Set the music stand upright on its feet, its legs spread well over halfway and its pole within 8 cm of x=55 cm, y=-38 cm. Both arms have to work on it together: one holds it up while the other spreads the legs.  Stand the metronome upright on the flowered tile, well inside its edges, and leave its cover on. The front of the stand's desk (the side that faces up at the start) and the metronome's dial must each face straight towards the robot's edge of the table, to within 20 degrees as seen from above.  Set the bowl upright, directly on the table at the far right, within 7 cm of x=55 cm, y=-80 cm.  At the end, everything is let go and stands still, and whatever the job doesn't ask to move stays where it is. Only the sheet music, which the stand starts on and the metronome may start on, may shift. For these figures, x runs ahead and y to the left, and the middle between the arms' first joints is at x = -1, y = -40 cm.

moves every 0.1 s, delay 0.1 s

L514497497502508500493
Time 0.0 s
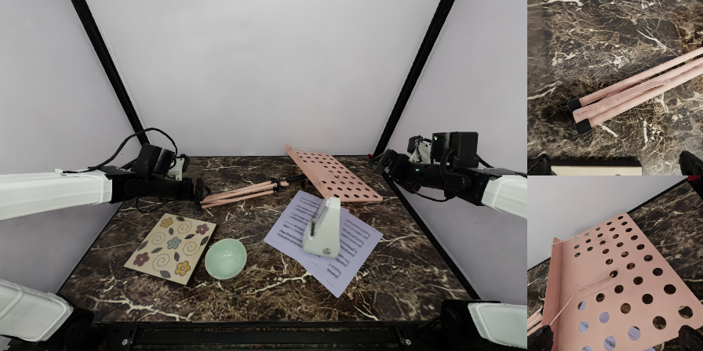C540 R591596369481553583585551487096 L442615364530574560595475483095

L529493493503515500493
L542490490505522499495
L550487488506527499500
L552482489508528498500
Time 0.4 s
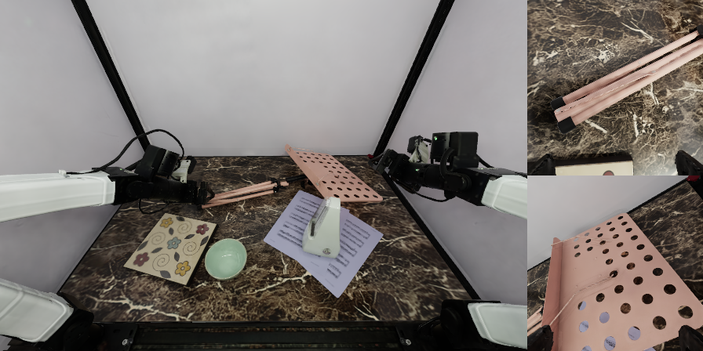C540 R591596369481553583585551487096 L448616361536574556593476472089

L553477492510529497500
L554473492511529496500
L555473493511529495500
L556473493511529495500
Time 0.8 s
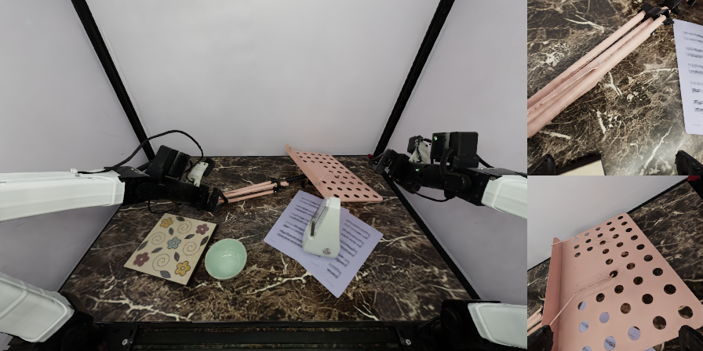C540 R591596369481553583585551487096 L462615356550573547582477448089

L556473492510530495500
L542476496509522495500
L542476494509522495500
L543478492508523495500
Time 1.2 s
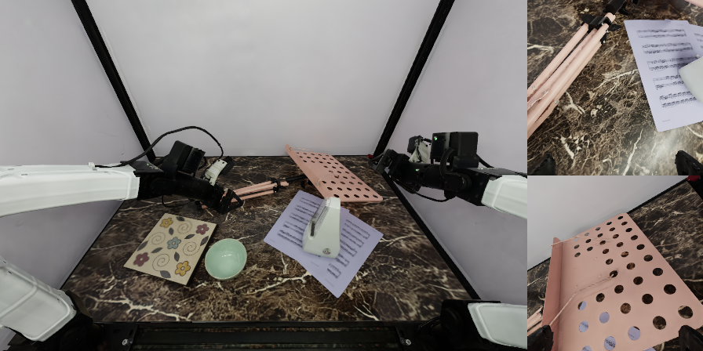C540 R591596369481553583585551487096 L475611354562569538567479429089

L537480495507520495500
L540480492507522495500
L540481488507523496500
L548479485508527496500
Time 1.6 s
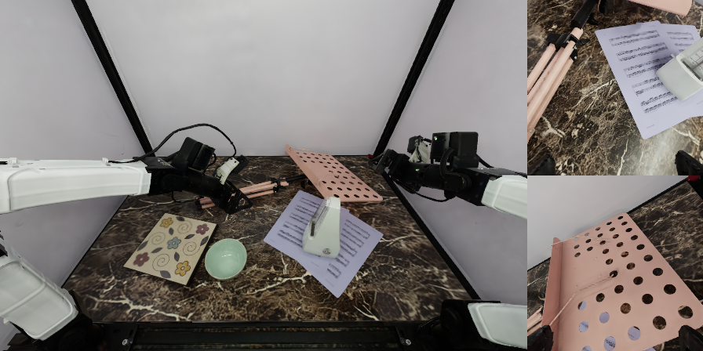C540 R591596369481553583585551487096 L484609352569566530553481417089

L552479481508530496500
L550480479507530496500
L547481478507530497500
L547482478506530497500
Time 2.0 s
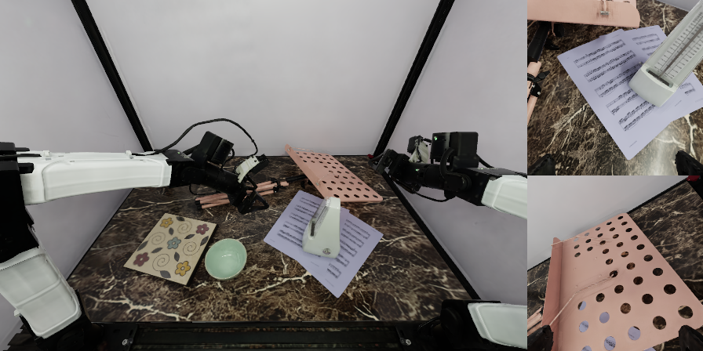C540 R591596369481553583585551487096 L499605349576563516531486406089

L548482478506530497500
L534485482504523497500
L532488483504522497500
L529490484503521498500
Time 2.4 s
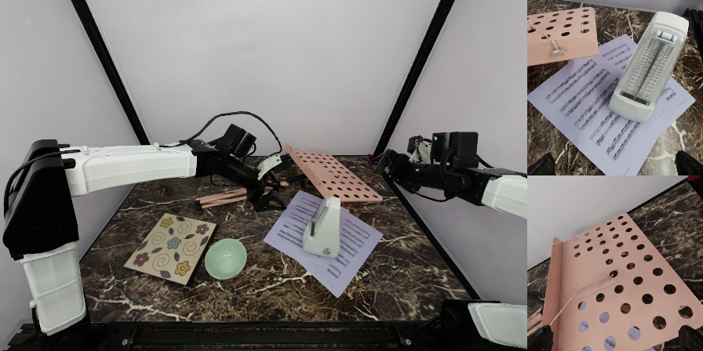C540 R591596369481553583585551487096 L512602345579561501507492401089

L533487487503520497500
L525490486502516498500
L519493484501514498500
L516494486501513498500
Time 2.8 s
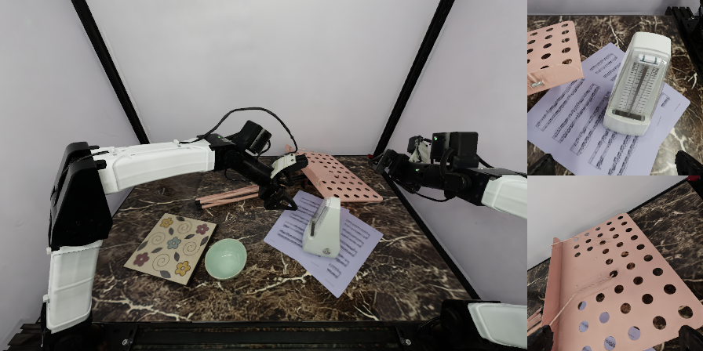C540 R591596369481553583585551487096 L521600344579561492493496400089

L517492489501512497500
L517493489501511497500
L514494488500510498500
L513492488500510498500
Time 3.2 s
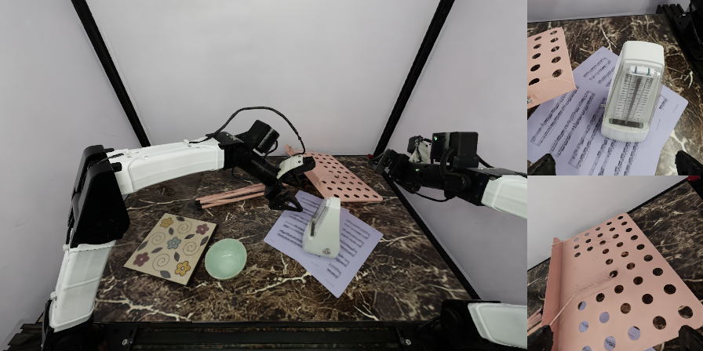C540 R591596369481553583585551487096 L525601343578561487485498401089

L512492489500509498500
L511492489500509498500
L510494489499508498500
L507494489499507498500
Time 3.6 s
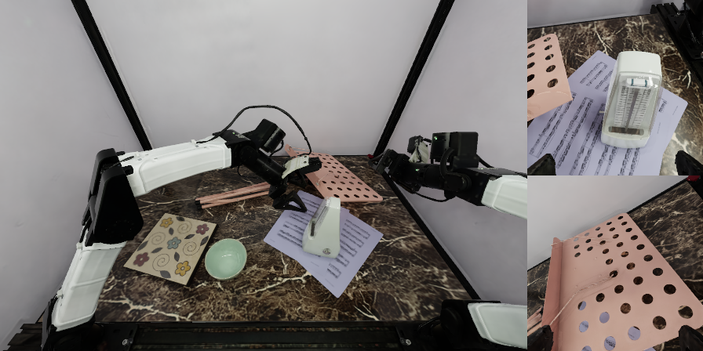C540 R591596369481553583585551487096 L528600343578561484480499402089

L505494489498506498500
L503493490498505498500
L504492491499504497500
L504492492499504497500
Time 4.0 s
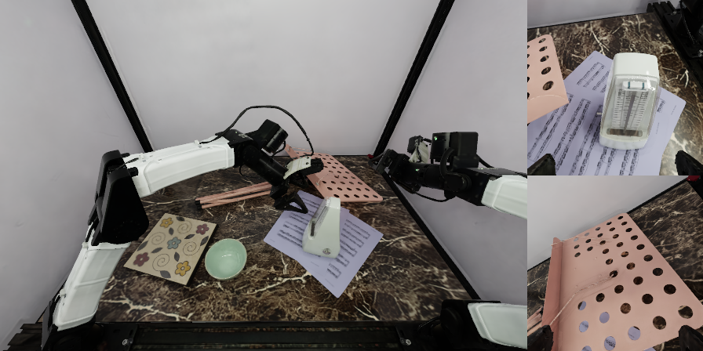C540 R591596369481553583585551487096 L529601342577561482478499402089

L504492492499504497500
L503493493499504497500
L502494495499503498500
L501497497
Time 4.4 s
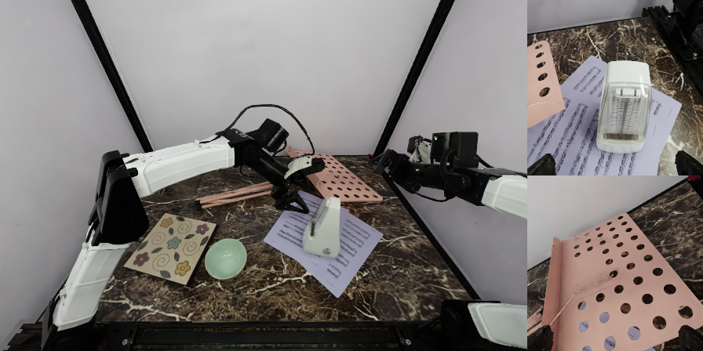C540 R591596369481553583585551487096 L530599341578560479475499403089

hold
hold
L499502501
hold
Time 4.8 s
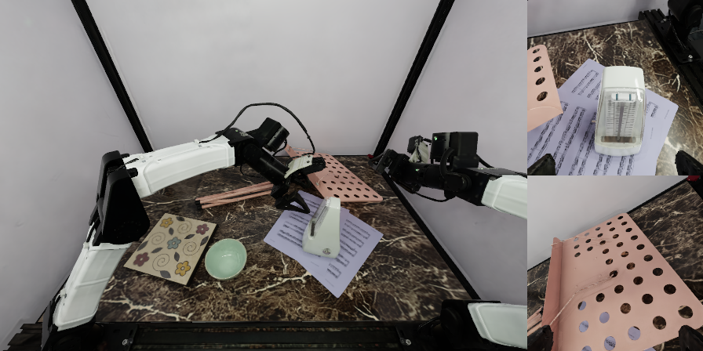C540 R591596369481553583585551487096 L530598340578559478474498403089

hold
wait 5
L512507495500501499500
L524513490500503499500
L527515489500504498500
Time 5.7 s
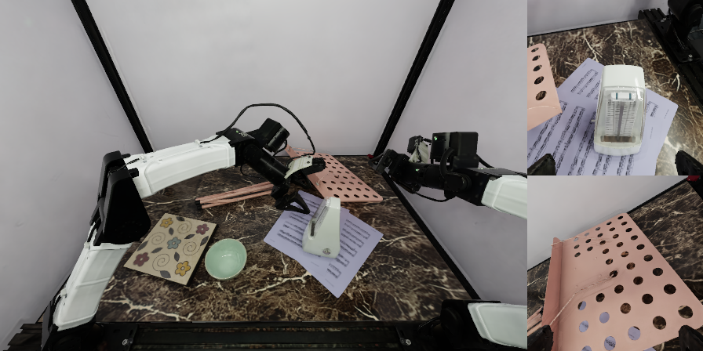C540 R591596369481553583585551487096 L531599340578559477473498404089

L530516488500504498500
L526514490
L523507495
L518503498501500497500
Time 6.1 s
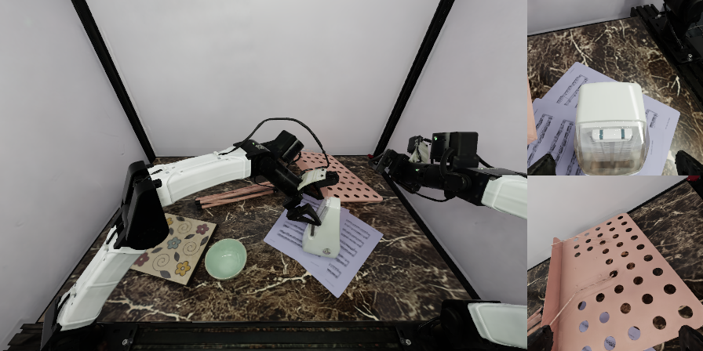C540 R591596369481553583585551487096 L539606335576559473468497405089

L516503499
L514503500
L513504500
L512504500
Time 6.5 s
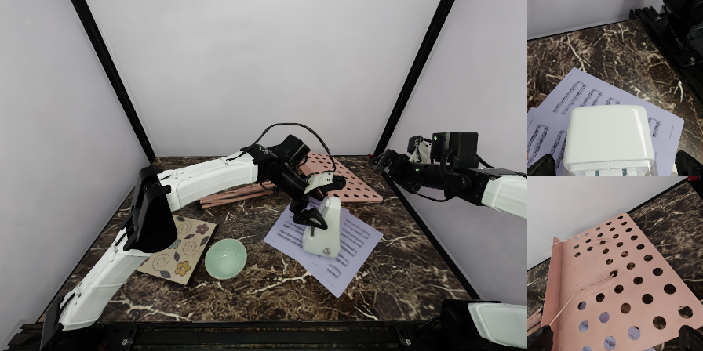C540 R591596369481553583585551487096 L543608334576558472467498406089

L512503500
L512503501
L511503502
L510502503501497499500
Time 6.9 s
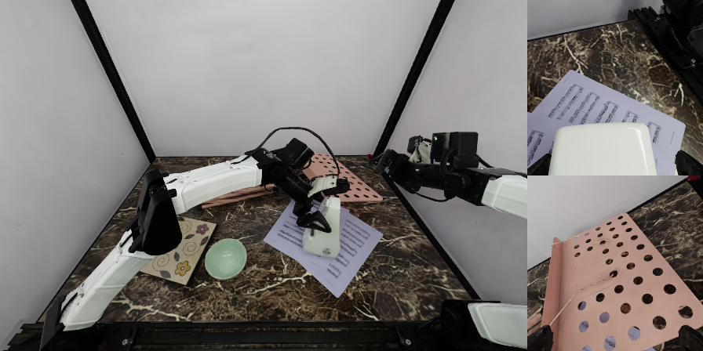C540 R591596369481553583585551487096 L545609332576558471466498406089

L507501504501497500500
L505500504501497500500
L504500505501497500500
L502501504501497501500
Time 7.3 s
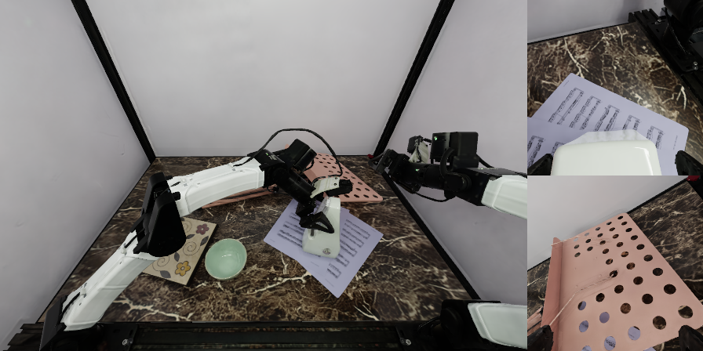C540 R591596369481553583585551487096 L547609332577557471466498406089

L502501503501497501500
L502501503
L501501502
L501501502
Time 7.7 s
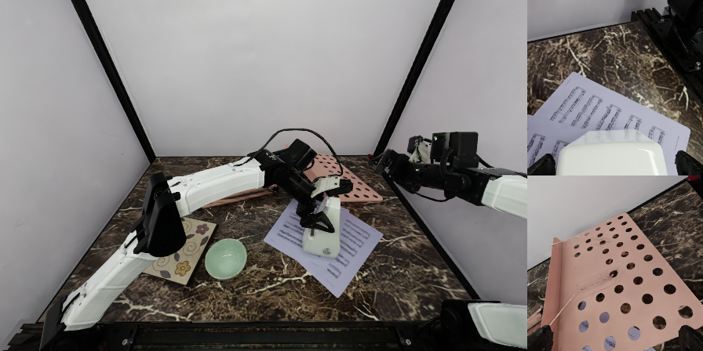C540 R591596369481553583585551487096 L547610333577558473468498405089

hold
hold
hold
hold
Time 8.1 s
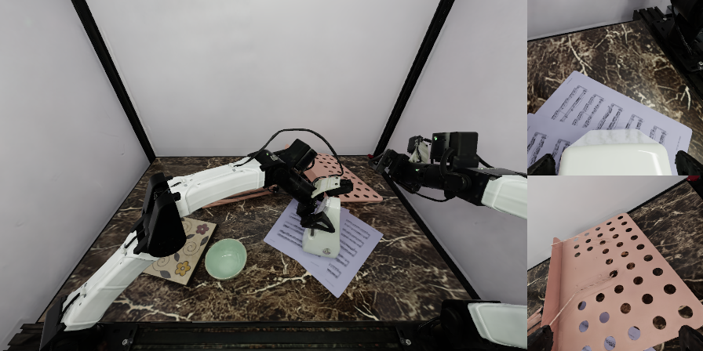C540 R591596369481553583585551487096 L547610333577558474469499405089

L500500500500500499494
L500500500500500500494
L499501499499500500488
L498502499499500501488
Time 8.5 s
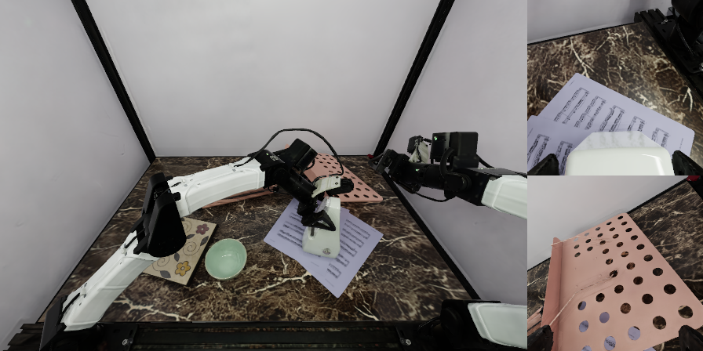C540 R591596369481553583585551487096 L548609333578557474469500405082

L498502499499500501488
L498501499499500501488
L498501499499500501488
L499501499499500501488
